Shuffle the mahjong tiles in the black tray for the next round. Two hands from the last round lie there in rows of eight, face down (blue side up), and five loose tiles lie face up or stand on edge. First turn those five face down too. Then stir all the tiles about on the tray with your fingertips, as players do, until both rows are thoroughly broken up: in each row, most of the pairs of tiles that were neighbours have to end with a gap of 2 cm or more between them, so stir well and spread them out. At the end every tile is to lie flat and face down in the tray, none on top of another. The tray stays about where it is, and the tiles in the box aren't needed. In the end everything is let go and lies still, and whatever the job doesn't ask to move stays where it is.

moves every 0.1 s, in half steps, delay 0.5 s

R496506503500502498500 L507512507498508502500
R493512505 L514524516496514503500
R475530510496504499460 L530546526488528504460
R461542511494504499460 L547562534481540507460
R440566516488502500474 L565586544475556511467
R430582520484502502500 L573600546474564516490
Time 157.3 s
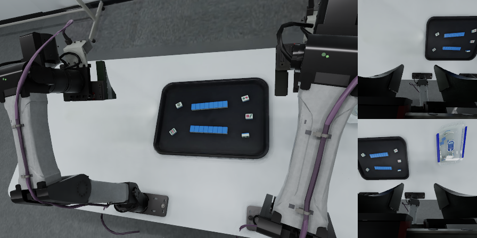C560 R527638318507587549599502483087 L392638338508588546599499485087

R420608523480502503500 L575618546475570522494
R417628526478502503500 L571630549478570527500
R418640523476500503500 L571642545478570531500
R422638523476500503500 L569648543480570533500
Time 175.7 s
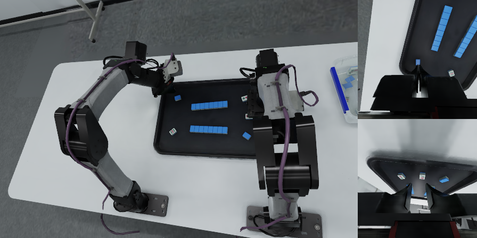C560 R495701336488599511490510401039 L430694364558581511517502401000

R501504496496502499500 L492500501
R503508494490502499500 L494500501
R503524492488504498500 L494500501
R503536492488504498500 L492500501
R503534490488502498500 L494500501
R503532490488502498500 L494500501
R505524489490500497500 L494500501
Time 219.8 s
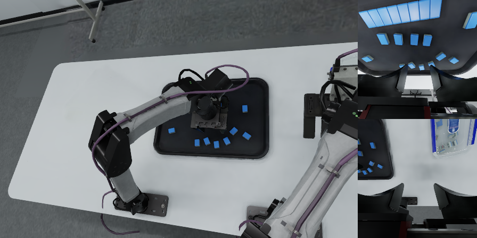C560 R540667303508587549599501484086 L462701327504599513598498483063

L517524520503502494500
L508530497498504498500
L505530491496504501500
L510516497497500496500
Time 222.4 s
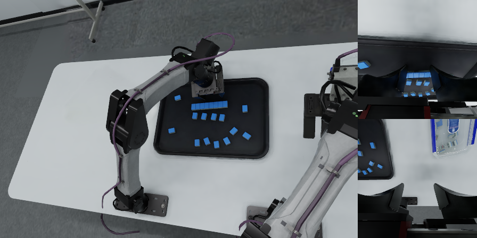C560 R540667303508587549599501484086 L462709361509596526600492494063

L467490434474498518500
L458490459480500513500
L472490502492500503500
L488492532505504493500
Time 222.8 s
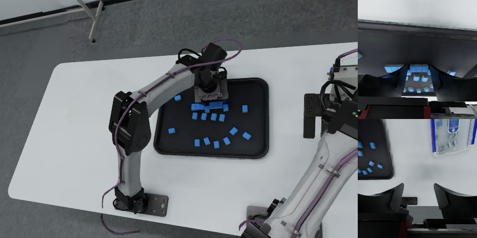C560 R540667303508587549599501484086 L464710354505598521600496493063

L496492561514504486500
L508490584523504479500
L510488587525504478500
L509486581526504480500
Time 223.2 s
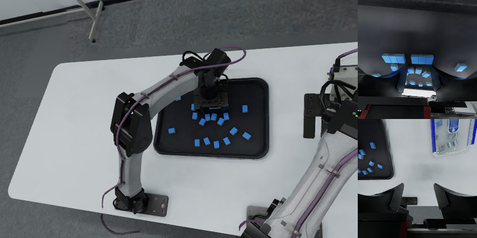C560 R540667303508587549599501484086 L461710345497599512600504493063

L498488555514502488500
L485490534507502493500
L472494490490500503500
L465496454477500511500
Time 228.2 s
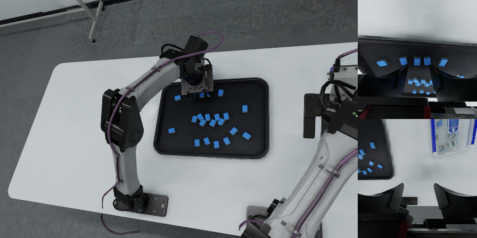C560 R540667303508587549599501484086 L453707363505597524600497494063

L515514348465510523500
L484510357455512522500
L448506402455514522500
L420504446459514522500
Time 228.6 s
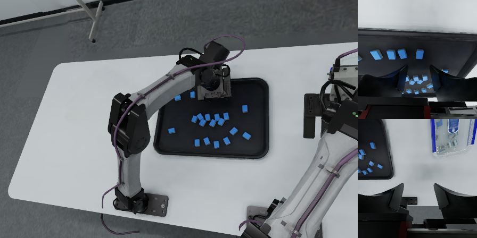C560 R540667303508587549599501484086 L471707353510596528599493489063

L408504493470512518500
L405504525478512515500
L418508566497508508500
L438510591514506502500
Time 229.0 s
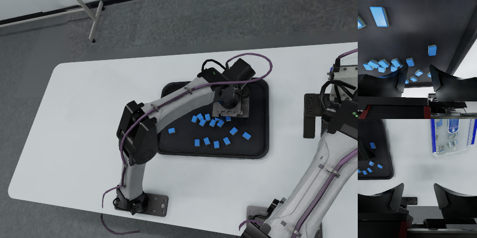C560 R540667303508587549599501484086 L479708333507599515598496480063

L471508595526504498500
L499508595533500493500
L544504558535496493500
L577502528535492491500
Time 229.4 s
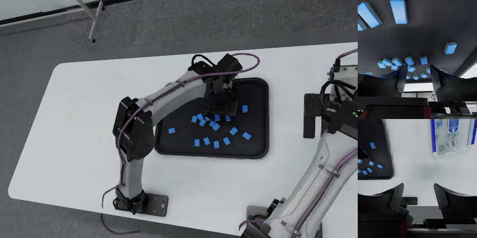C560 R540667303508587549599501484086 L468707336504600506597497477063

L600504476525490494500
L616504431518490496500
L595510382503490506500
L565516354492490515500
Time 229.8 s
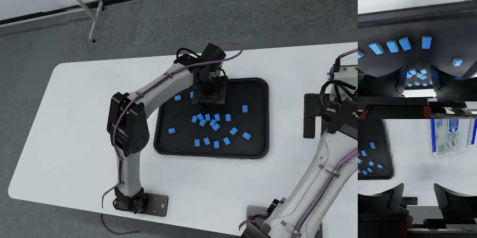C560 R540667303508587549599501484086 L463707350507599515597496478063

L525516345477492521500
L494516337461494526500
L453514377453496527500
L427510409450498529500
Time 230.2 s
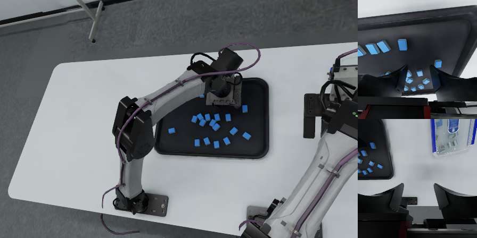C560 R540667303508587549599501484086 L478707345512596526597494477063

L412508460459502526500
L407508501469504524500
L422510551488504512500
L441514581500506502500
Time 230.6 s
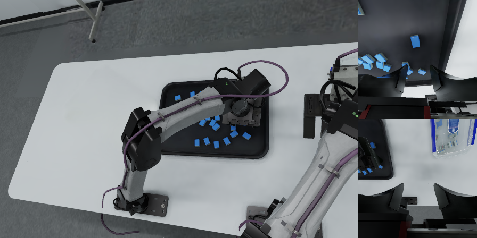C560 R540667303508587549599501484086 L487707325509598520597496476063

L460514588514504500500
L476514592524504499500
L504488574528502496500
L525464561529502492500
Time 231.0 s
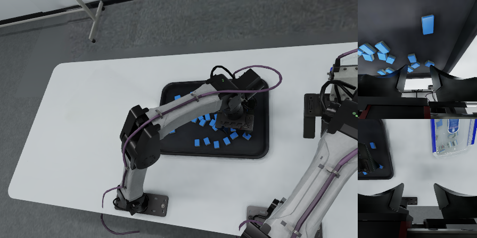C560 R540667303508587549599501484086 L479707323504600506597498476063

L519438532522498495500
L506420511514494500500
L503418504512494498500
L505416505512494496500
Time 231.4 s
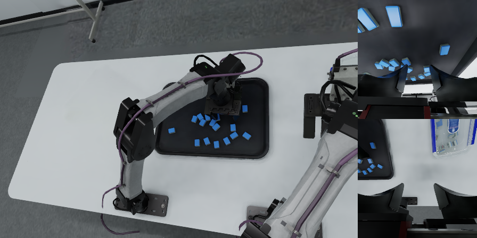C560 R540667303508587549599501484086 L473707337506599511597497477063

L489464491503498506500
L471516480494502517500
L466530474491502521500
L468528474491502519500
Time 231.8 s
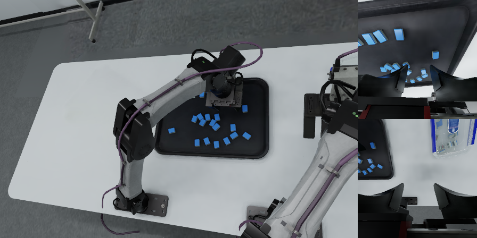C560 R540667303508587549599501484086 L476701343511598519597494477063

L473522480492502517500
L475522481494502517500
L475522481494502517500
L475522481494500517500
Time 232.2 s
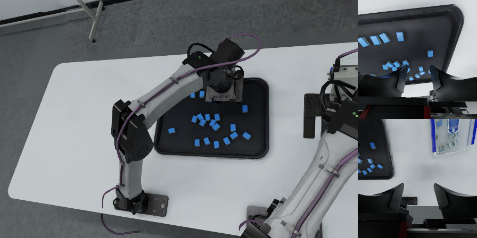C560 R540667303508587549599501484086 L478696344513597522597492477063

L475522481494500517500
L475522481494500517500
L475522481494500517500
L475522481494500517500
L475522481494500517500
L477520483494500515500
L484518486495500511500
L492514489497500506500
L497510492
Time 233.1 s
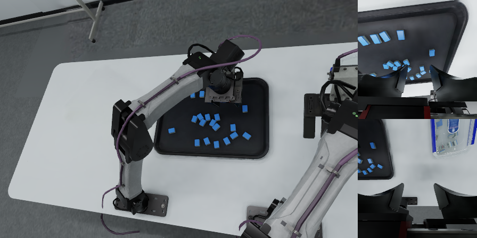C560 R540667303508587549599501484086 L477696344512597521597493477063

L499506494
L501506494
L501506494
L501506494
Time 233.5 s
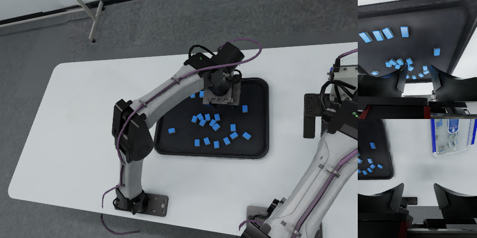C560 R540667303508587549599501484086 L474698342507598520597498478063

L501506494
L501506494
L501506494
L499506496
L498504498
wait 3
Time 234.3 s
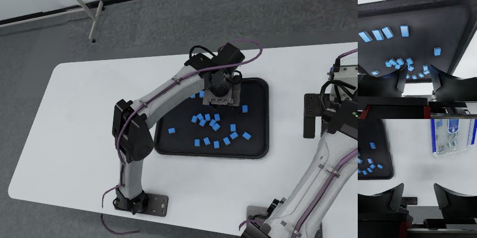C560 R540667303508587549599501484086 L474698342506598520597499477063

L493448505505500495500
L486398512511498488500
L457382512518498485524
L439368512526498480524
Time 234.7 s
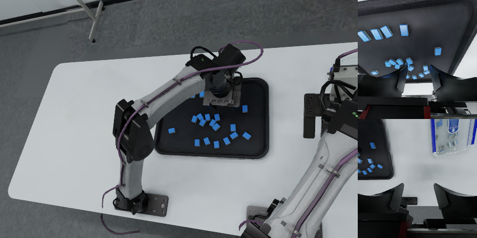C560 R540667303508587549599501484086 L474699341505598519597499477063

L398366506530498482514
L380376507532498483500
L366394494529500490500
L361404485527502492500
L368414480525506489500
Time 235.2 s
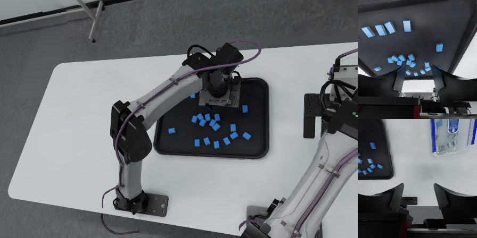C560 R540667303508587549599501484086 L470694340505598519597499477079

L374422479524508487500
L387428485528510486500
L397432488532512485500
L404440493534514485500
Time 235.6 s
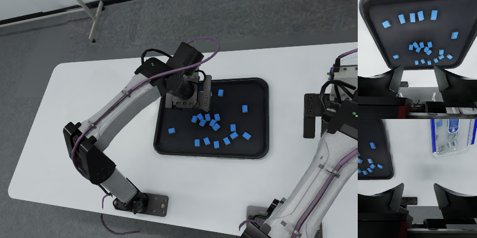C560 R540667303508587549599501484086 L448678336507596527598499481086

L407446499539516487500
L406462503537514489500
L404474509535514489500
L415480516531510492500
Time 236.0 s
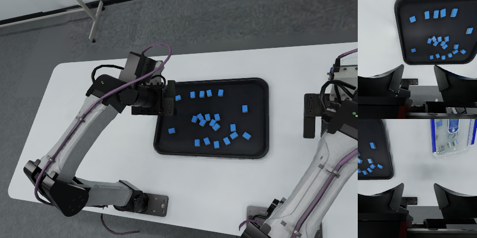C560 R540667303508587549599501484086 L425669332508592537598499483086

L428480520529508494500
L458490516518510498500
L475504510504506501500
L494498513506508501500
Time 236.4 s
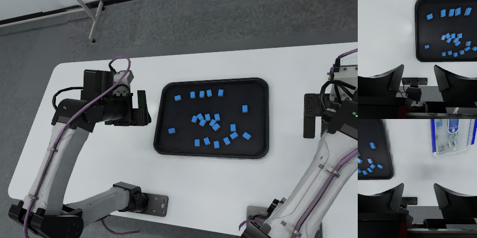C560 R540667303508587549599501484086 L405665327508589545599499485086

L502496514508508499500
L502488512510506499500
L502484514512504498500
L504484514512504498500
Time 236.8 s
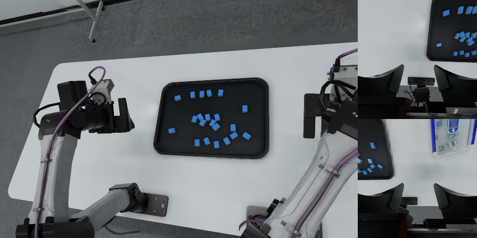C560 R540667303508587549599501484086 L391668325506588546599499489086

L504484514512504496500
L502484514512504496500
L502484514512504498500
L504482514512504496500
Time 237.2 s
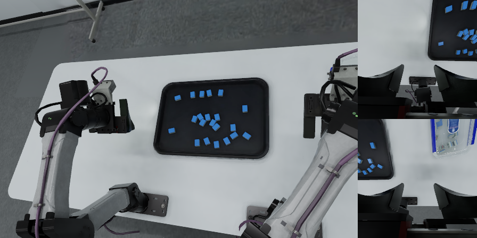C560 R540667303508587549599501484086 L391670325506590544599500487086

L504482514514504496500
L504482514514504496500
L504482514514504496500
L504482514514504496500
L504482514514504496500
L504482514512504496500
L504484514512502498500
L504486514512502498500
L502486514510502499500
L502486514510502499500
L502488514510500499500
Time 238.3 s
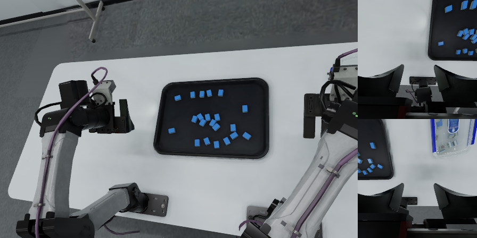C560 R540667303508587549599501484086 L391670325507590544599499486086

L502488514510500499500
L502488514510500499500
L502488514510500499500
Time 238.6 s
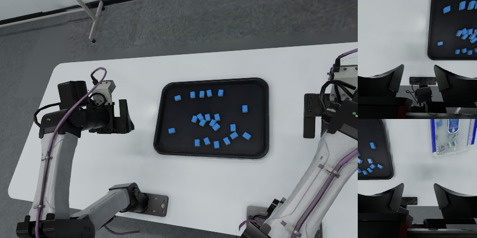C560 R540667303508587549599501484086 L391669325508589545599499485086

done
